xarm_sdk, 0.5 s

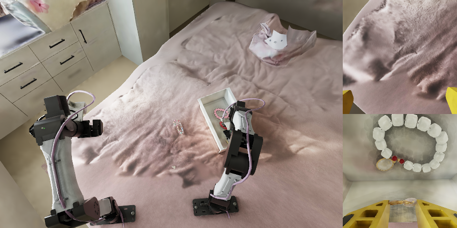R 284 -381 57, -9 -19 -98, 25 -96 16, 26. L 280 281 306, 48 1 -88, 1 -100 -1, 94. Camera -117 -39 979, 54 -3 -84, -8 -100 -2
right.set_servo_cartesian([284.1, -381.3, 56.6, 170.7, 7.7, 13.3])
right.set_gripper_position(236)
left.set_servo_cartesian([279.6, 281.2, 305.8, -179.4, -28.6, 0.5])
left.set_gripper_position(849)

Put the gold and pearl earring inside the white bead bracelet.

right.set_servo_cartesian([317.9, -383.5, 72.1, 168.6, -0.2, 13.6])
right.set_gripper_position(205)
left.set_servo_cartesian([279.5, 281.0, 305.8, -179.4, -28.6, 0.5])
left.set_gripper_position(850)
